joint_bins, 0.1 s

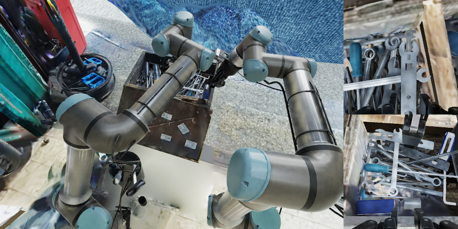R joints 78 -87 92 -97 -67 96, 556 -184 320, 12 37 -92, 95 -30 0, 26. L joints 51 -59 54 -82 -91 -10, 620 -31 290, -5 3 -100, 49 87 1, 35. Camera -80 30 1059, 54 -2 -84, -4 -100 -1

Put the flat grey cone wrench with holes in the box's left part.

128 128 128 128 128 128 75 128 128 128 128 128 128 101
